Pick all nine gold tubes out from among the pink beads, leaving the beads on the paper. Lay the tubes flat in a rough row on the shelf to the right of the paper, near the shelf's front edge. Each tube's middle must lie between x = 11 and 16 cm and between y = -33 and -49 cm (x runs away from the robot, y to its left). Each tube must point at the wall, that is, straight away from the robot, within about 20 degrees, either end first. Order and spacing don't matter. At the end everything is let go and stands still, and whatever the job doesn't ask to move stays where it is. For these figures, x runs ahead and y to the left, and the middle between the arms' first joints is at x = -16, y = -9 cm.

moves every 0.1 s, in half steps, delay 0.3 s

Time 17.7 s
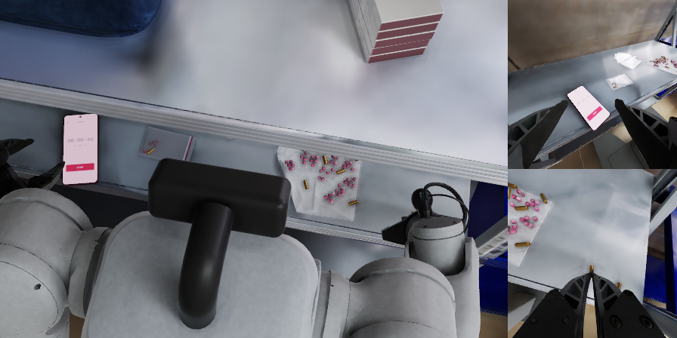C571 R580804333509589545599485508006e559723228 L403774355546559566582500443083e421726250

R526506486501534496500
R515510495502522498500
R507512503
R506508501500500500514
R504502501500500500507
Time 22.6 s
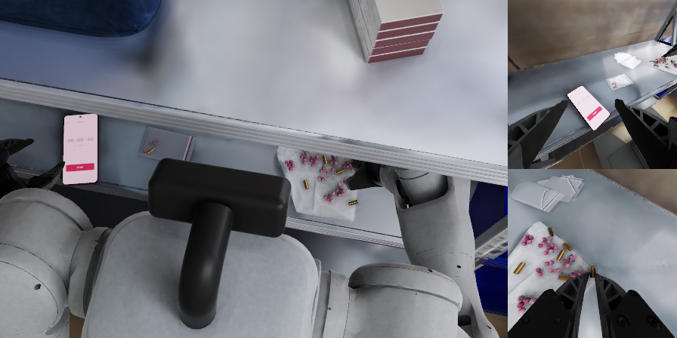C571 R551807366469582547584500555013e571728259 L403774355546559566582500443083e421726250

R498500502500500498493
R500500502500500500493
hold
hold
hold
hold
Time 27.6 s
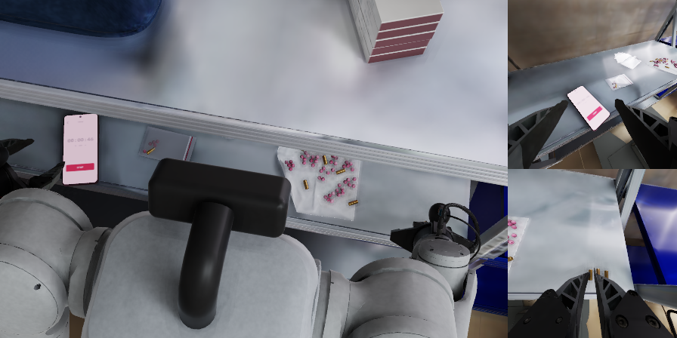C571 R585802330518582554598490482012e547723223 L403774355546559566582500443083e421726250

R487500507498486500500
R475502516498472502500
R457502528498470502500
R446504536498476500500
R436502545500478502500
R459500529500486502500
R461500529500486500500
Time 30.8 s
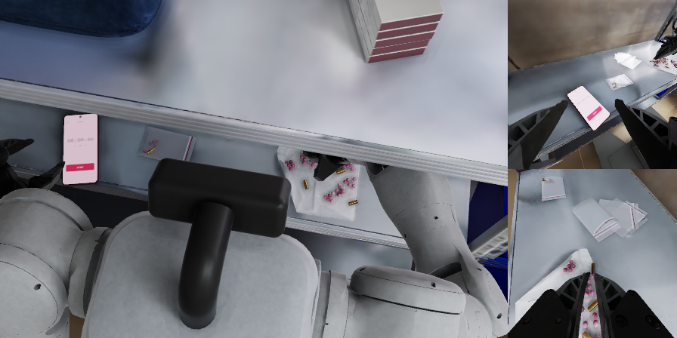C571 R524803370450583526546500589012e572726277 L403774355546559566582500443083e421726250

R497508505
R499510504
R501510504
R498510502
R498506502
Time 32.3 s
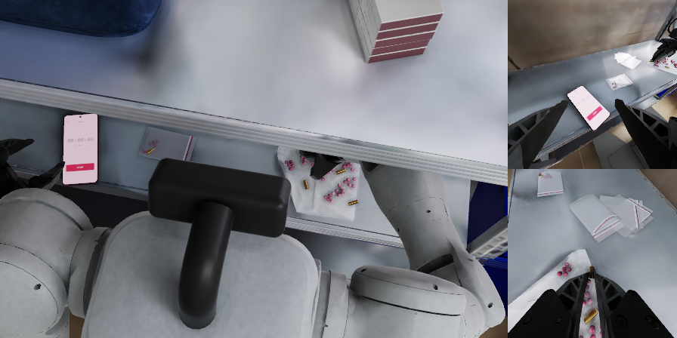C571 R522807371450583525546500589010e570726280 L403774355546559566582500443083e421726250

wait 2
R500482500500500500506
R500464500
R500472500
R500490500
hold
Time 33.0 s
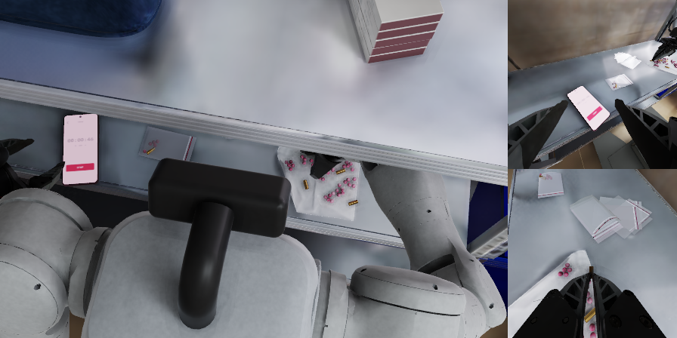C571 R522805371450583525546500589006e570726280 L403774355546559566582500443083e421726250

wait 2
R514500489500516500500
R530500479500532500500
R545502462500534500500
R552500456500532500500
R543502464500524500500
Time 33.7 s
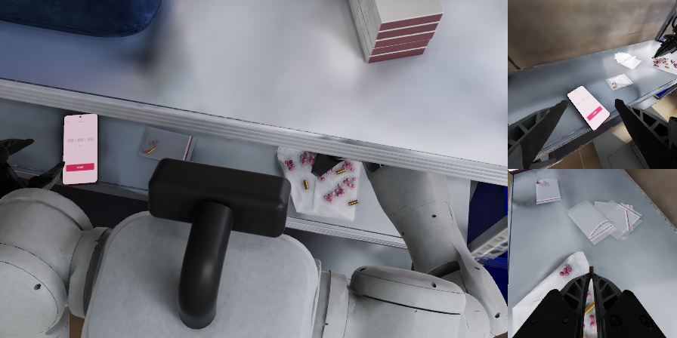C571 R525802370453583530553500585006e572726276 L403774355546559566582500443083e421726250

R543502464500522502500
R555500461500528500500
R548502465500524498500
R544500466500524500500
R553500462500530500500
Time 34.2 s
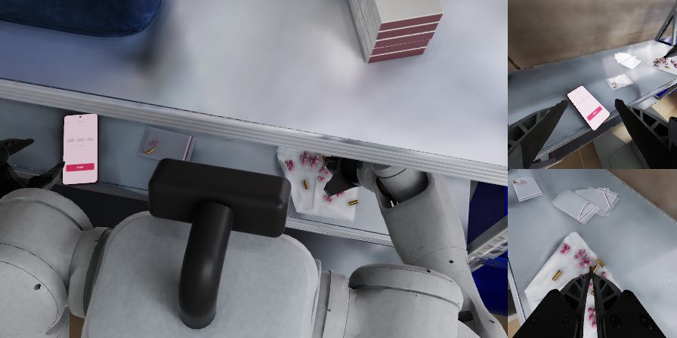C571 R537802361462583542573499568006e573726259 L403774355546559566582500443083e421726250

R545504464500524500500
R543504464500524502500
R553502462500530500500
R545504464498524500500
R543502464500524500500
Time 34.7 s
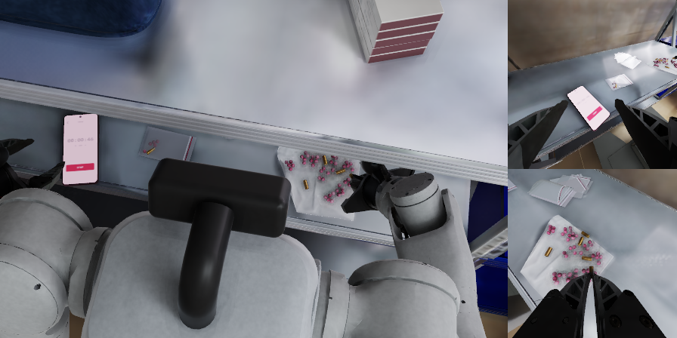C571 R550803353473583549587499550006e571724244 L403774355546559566582500443083e421726250

R555502463502530500500
R543506464500524500500
R546504466500524500500
R553504462500528500500
R546506466500524500500
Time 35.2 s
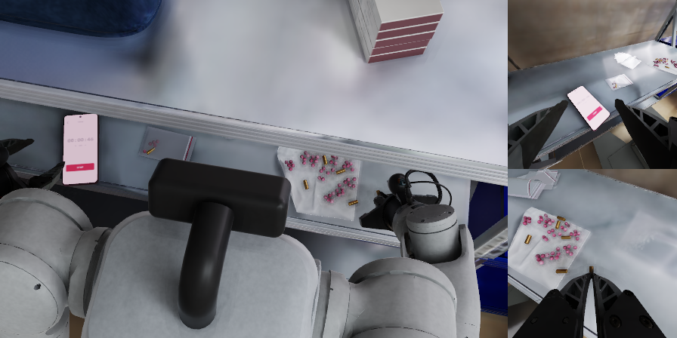C571 R563804344486583554596499527006e565723233 L403774355546559566582500443083e421726250

R544506468500528500500
R546504467500532500500
R533504474500522500500
R527504482500526500500
R527504482500536500500
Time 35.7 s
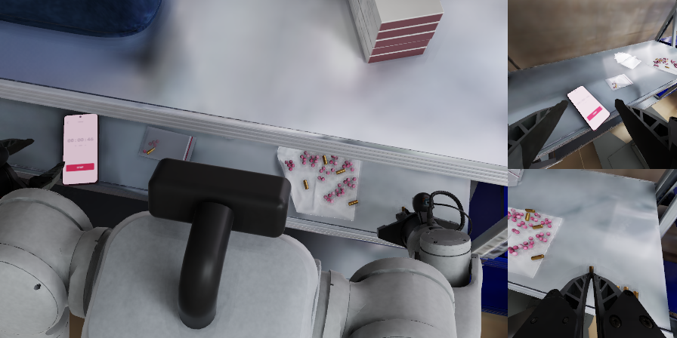C571 R575805335499583556600499503006e557722226 L403774355546559566582500443083e421726250

R512508489500522500500
R505512497
R504508499502500500514
R502502502500500500507
hold
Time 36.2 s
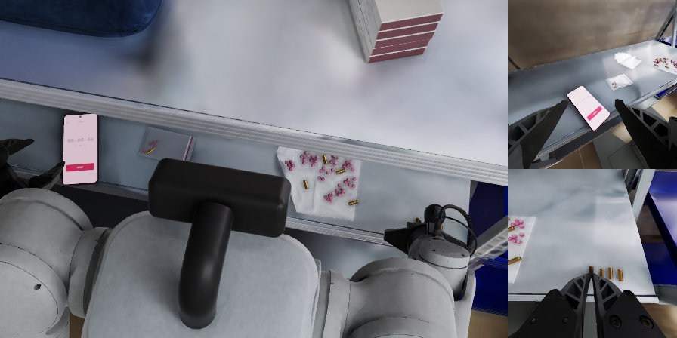C571 R581807331511583555598499482006e548724225 L403774355546559566582500443083e421726250

hold
hold
hold
hold
R498478500
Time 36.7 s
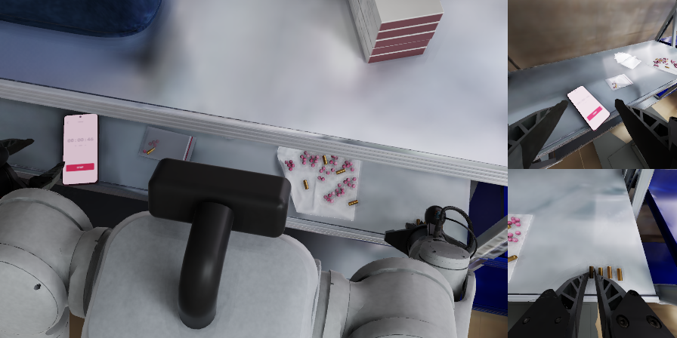C571 R581807331511583555598499482013e548724225 L403774355546559566582500443083e421726250

R498458500
R500468500
R502490500
hold
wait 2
R487502507500496500500
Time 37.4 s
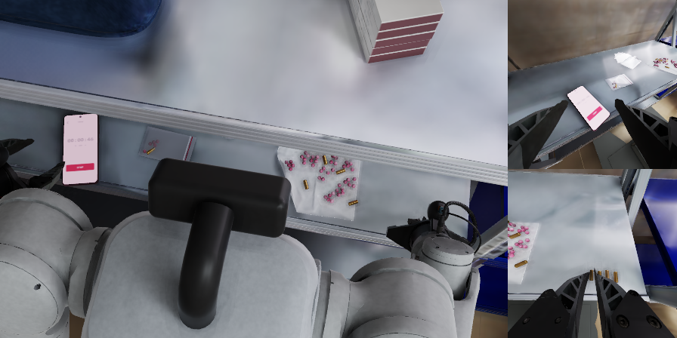C571 R581802331511583555598499482013e548723224 L403774355546559566582500443083e421726250

R475504516500490500500
R459502529500486502500
R453500537502488502500
R444500543502490500500
R440502544500492500500
R438500546500492502500
R462498531
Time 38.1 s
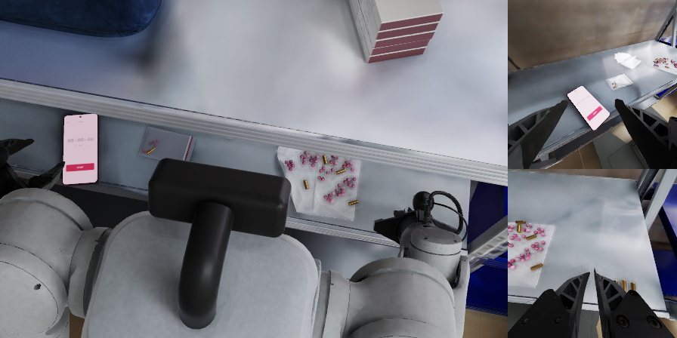C571 R573802337506583556600499490013e549725226 L403774355546559566582500443083e421726250

R462498531500494500500
R449500540500492498500
R439498548502492500500
R438500546502492502500
R440500546500490502500
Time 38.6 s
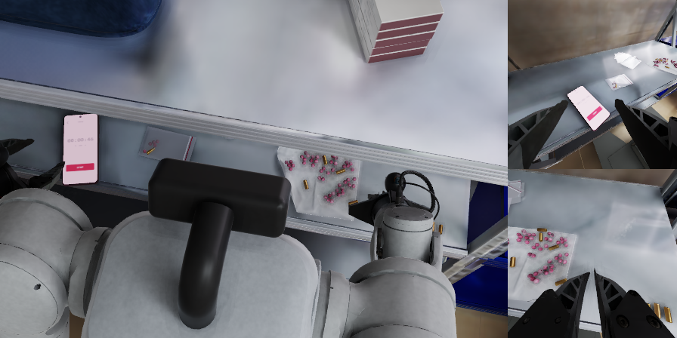C571 R560803346503583556600499497013e547729233 L403774355546559566582500443083e421726250

R462500531500492500500
R469498527502492500500
R463500528500490500500
R460498531500488500500
R463498528500488500500
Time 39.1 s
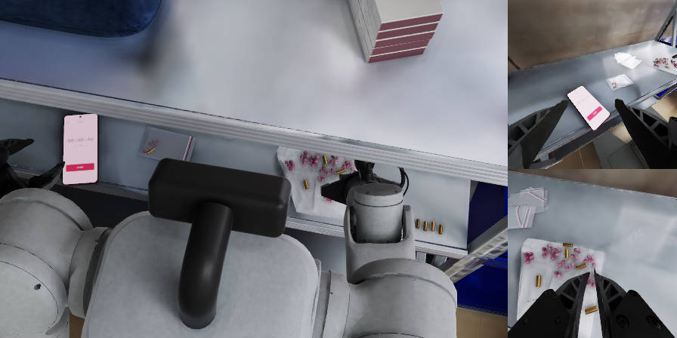C571 R548803356498582557600500504013e545732241 L403774355546559566582500443083e421726250

R472502520500488500500
R478502519500488500500
R481502516500488500500
R483502514502488500500
R486504511502492500500
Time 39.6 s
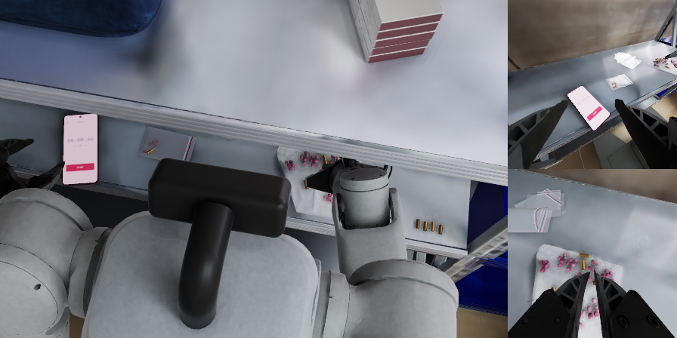C571 R539803362492583556599500514013e547734247 L403774355546559566582500443083e421726250

R488506509
R492506508
R493506506
R495508505
R497510505
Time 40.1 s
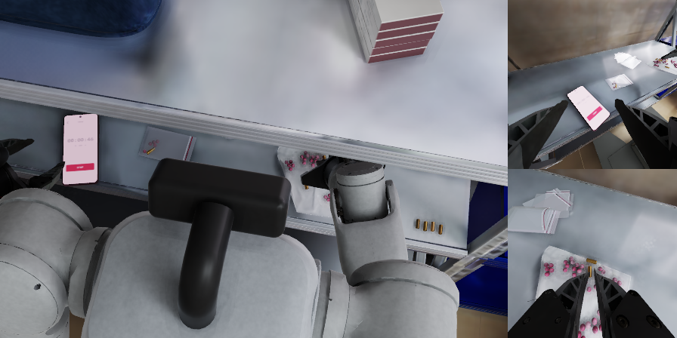C571 R536804364488582555598500521013e549734250 L403774355546559566582500443083e421726250

R498510502
R498510502
R498504502
hold
hold
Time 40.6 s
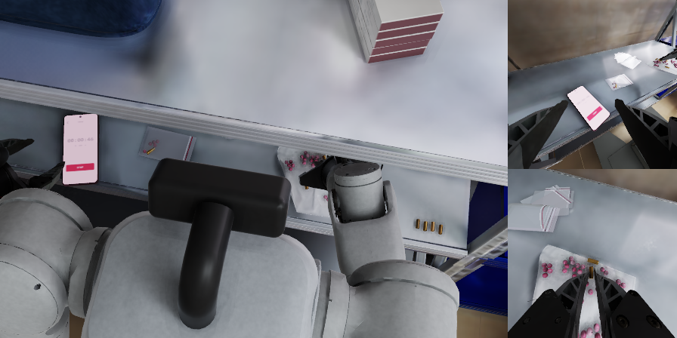C571 R535806365488582555598501521013e549734251 L403774355546559566582500443083e421726250

hold
R498500502500500498493
R498500502500500498493
hold
hold
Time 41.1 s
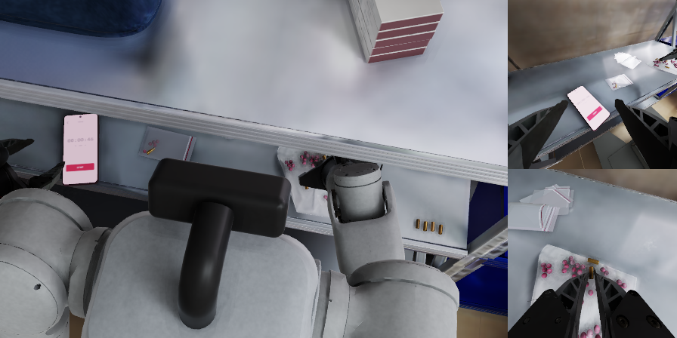C571 R535807365488582555598500521011e548734251 L403774355546559566582500443083e421726250

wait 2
R500482500500500500506
R500464500
R500472500
R502492498
R501502496
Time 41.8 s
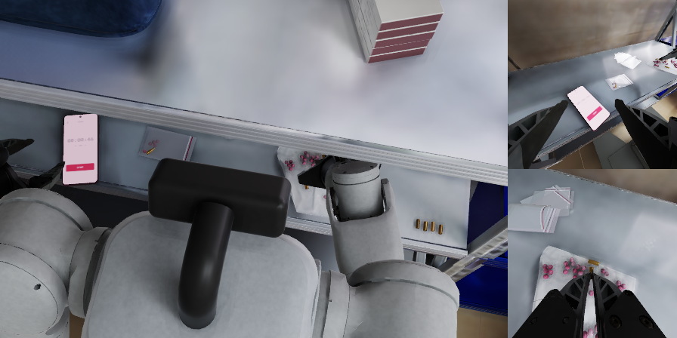C571 R535805365489583555598500521006e548734251 L403774355546559566582500443083e421726250

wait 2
R519500484500504500500
R537500472500510500500
R551502460500514500500
R556500455500514500500
R559502452500516500500
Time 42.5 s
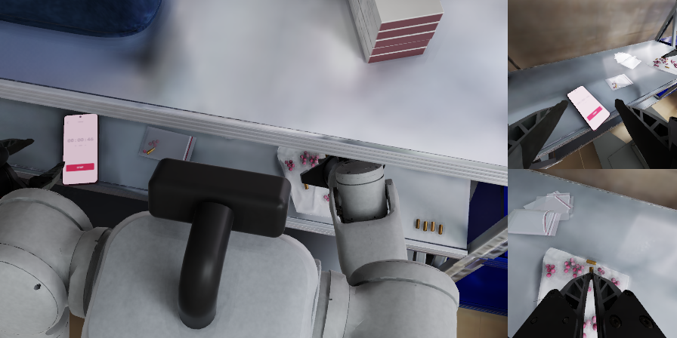C571 R537802363490582556598500519006e549734248 L403774355546559566582500443083e421726250

R537500472500510500500
R537502472500510500500
R550500465500512500500
R559506452500516498500
R537502472500510498500
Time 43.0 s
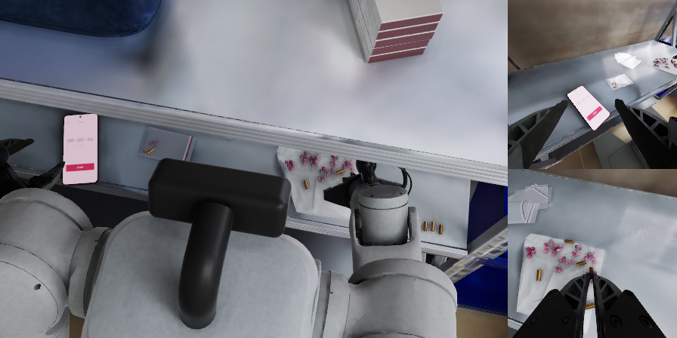C571 R549802354495582556600500508006e548731239 L403774355546559566582500443083e421726250

R534504470500510500500
R547502463500512500500
R559508450498516500500
R535504472500510500500
R535506472500510500500
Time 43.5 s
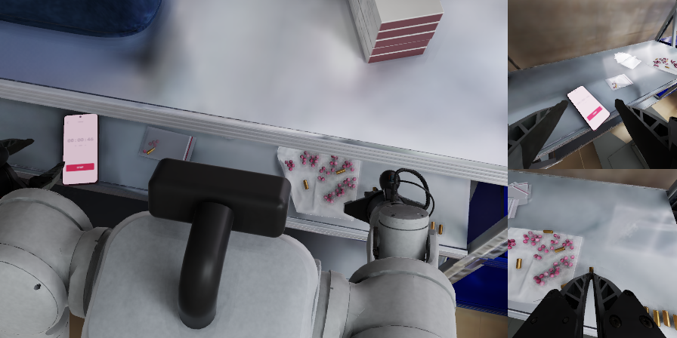C571 R561803345502582557600500497006e548728232 L403774355546559566582500443083e421726250

R544508466502512500500
R545510464500512500500
R534512468498510500500
R529508475500508500500
R517506484
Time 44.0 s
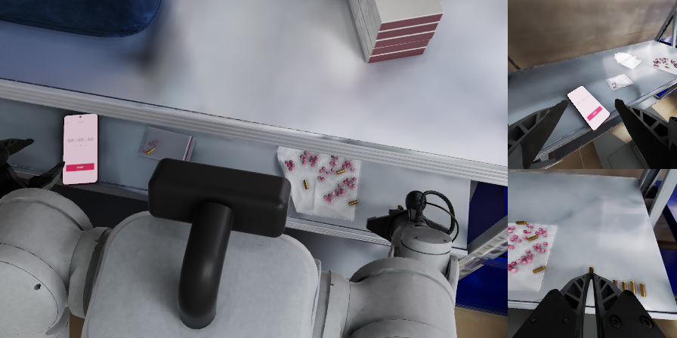C571 R572804336508582556599500486006e546725227 L403774355546559566582500443083e421726250

R507510492
R502514498
R500512500500500500514
R498504502500500500506
hold
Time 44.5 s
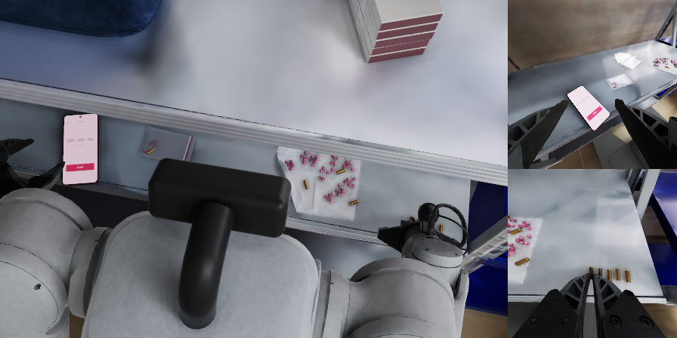C571 R578807332510582556598500482006e546724225 L403774355546559566582500443083e421726250

hold
hold
hold
hold
R500478502
